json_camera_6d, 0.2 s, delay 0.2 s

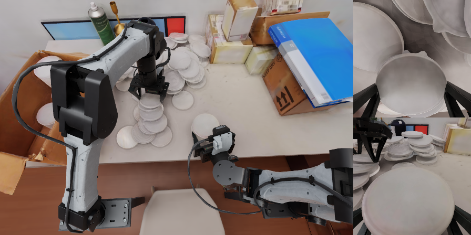R 100 47 557, -30 -74 60, 95 -28 13, 88. L -97 -73 626, -3 59 81, 98 16 -8, 84. Camera 590, 1 -40 -92
{"right": {"position": [0.100, 0.047, 0.557], "rotation": [-0.073, -0.610, -0.789, 0.950, -0.284, 0.131], "gripper": 0.088}, "left": {"position": [-0.097, -0.073, 0.626], "rotation": [0.176, -0.792, 0.584, 0.984, 0.161, -0.077], "gripper": 0.084}}

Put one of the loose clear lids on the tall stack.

{"right": {"position": [0.099, 0.046, 0.556], "rotation": [-0.071, -0.609, -0.790, 0.950, -0.283, 0.132], "gripper": 0.076}, "left": {"position": [-0.042, -0.073, 0.552], "rotation": [0.013, -0.873, 0.488, 1.000, 0.012, -0.006], "gripper": 0.073}}
